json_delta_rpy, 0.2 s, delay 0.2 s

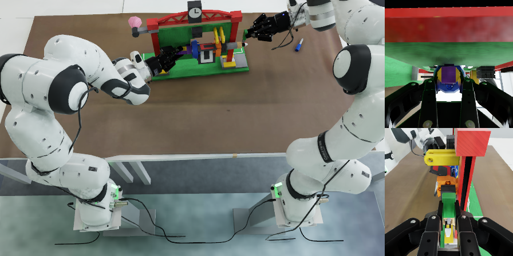R 573 -221 227, -9 93 -35, 100 10 0, 17. L 537 62 166, 57 -82 -3, 1 -3 100, 34. Camera -249 16 1089, 42 0 -91, -2 -100 -1

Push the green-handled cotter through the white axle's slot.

{"right": {"position": {"x": 0.0, "y": 0.0, "z": -1.8}, "grip": 0.00}, "left": {"grip": 0.00}}
